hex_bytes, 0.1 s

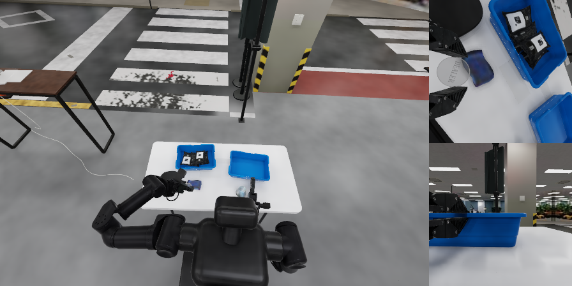R 328 1215 607, 16 0 99, 0 100 0, 8. L -151 1148 518, 27 86 43, 84 0 -54, 56. Camera 1285, 2 79 62, 100 -3 0

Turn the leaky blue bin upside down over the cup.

7F97FF8048087F0804FFF800800800800800800DA7
